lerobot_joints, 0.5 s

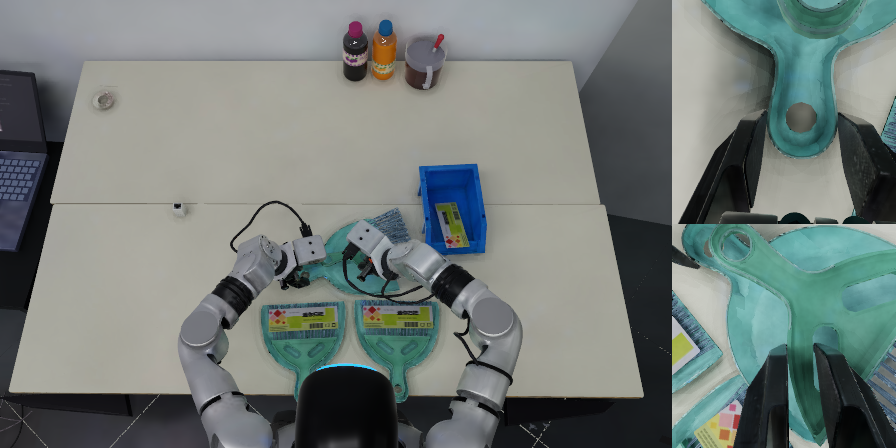R joints -88 -40 80 22 82 47 15, 363 -26 67, 26 46 -85, 81 -58 -6, 14. L joints -75 42 -69 29 -31 38 -53, 358 95 25, 12 -39 -91, -96 -30 1, 40. Camera -30 0 1117, 41 3 -91, 2 -100 -2
{"right_j1.pos": -87.8, "right_j2.pos": -40.2, "right_j3.pos": 80.1, "right_j4.pos": 21.7, "right_j5.pos": 81.8, "right_j6.pos": 47.2, "right_j7.pos": 15.1, "right_grip.pos": 17, "left_j1.pos": -74.6, "left_j2.pos": 42.0, "left_j3.pos": -69.1, "left_j4.pos": 28.9, "left_j5.pos": -30.8, "left_j6.pos": 38.1, "left_j7.pos": -53.4, "left_grip.pos": 48}

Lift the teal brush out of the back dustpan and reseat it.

{"right_j1.pos": -89.4, "right_j2.pos": -40.9, "right_j3.pos": 79.1, "right_j4.pos": 21.1, "right_j5.pos": 83.1, "right_j6.pos": 48.8, "right_j7.pos": 15.5, "right_grip.pos": 0, "left_j1.pos": -74.6, "left_j2.pos": 42.0, "left_j3.pos": -69.1, "left_j4.pos": 28.9, "left_j5.pos": -30.8, "left_j6.pos": 38.1, "left_j7.pos": -53.4, "left_grip.pos": 36}
